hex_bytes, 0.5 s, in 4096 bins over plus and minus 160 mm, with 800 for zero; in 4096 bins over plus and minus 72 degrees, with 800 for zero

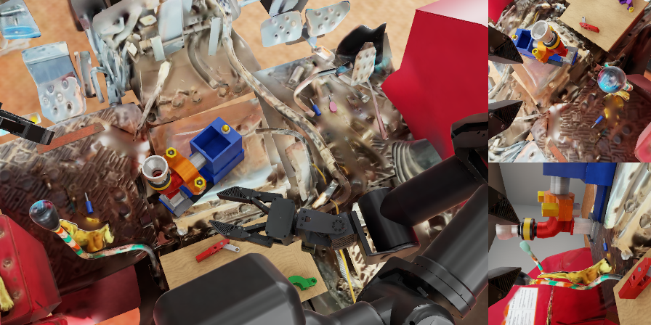R -53 910 335, -95 19 26, -25 6 -97, 53. L -362 721 410, 36 91 22, -84 22 49, 48. Camera 1167, 0 90 44, 100 0 0

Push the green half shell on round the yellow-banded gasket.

9C086D63E77388F7C5AE0800800800800800800890
